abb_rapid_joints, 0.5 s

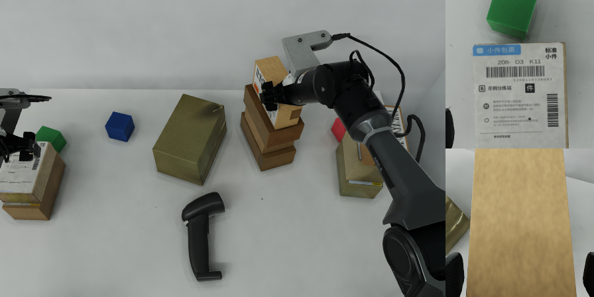R joints 15 108 -99 4 48 -5, 489 -157 217, 58 18 -79, 30 -96 0, 79. L joints 18 95 -77 -12 56 23, 382 389 162, 39 -1 -92, -2 -100 0, 93. Camera -19 -9 779, 55 -3 -83, -1 -100 3
T_ROB_R: MoveAbsJ [14.5,107.9,-99.4,4.1,47.8,-4.7], vmax, fine, tool0;
T_ROB_R: g_MoveTo 79.3;
T_ROB_L: MoveAbsJ [18.2,94.6,-77.0,-12.1,56.4,22.9], vmax, fine, tool0;
T_ROB_L: g_MoveTo 92.9;

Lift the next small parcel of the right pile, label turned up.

T_ROB_R: MoveAbsJ [14.4,108.8,-99.7,5.3,46.4,-5.6], vmax, fine, tool0;
T_ROB_R: g_MoveTo 38.8;
T_ROB_L: MoveAbsJ [13.8,92.8,-72.7,-27.4,57.7,30.0], vmax, fine, tool0;
T_ROB_L: g_MoveTo 93.8;
